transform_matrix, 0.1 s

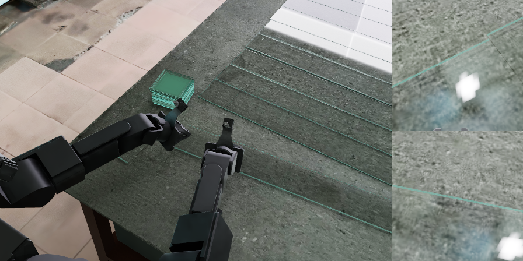R 663 -95 38, 75 24 -61, 31 -95 2, 8. L 647 37 44, 73 -30 -62, -40 -92 -1, 9. Camera -83 -476 1055, 56 36 -75, 55 -84 0
right matrix: 0.577 0.312 0.755 0.663 0.203 -0.950 0.237 -0.095 0.791 0.016 -0.611 0.038; gripper: 0.008
left matrix: 0.562 -0.395 0.726 0.647 -0.254 -0.918 -0.303 0.037 0.787 -0.014 -0.617 0.044; gripper: 0.009

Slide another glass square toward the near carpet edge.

right matrix: 0.572 0.305 0.761 0.665 0.191 -0.952 0.238 -0.098 0.798 0.009 -0.603 0.042; gripper: 0.009
left matrix: 0.565 -0.393 0.726 0.646 -0.249 -0.920 -0.304 0.031 0.787 -0.009 -0.617 0.043
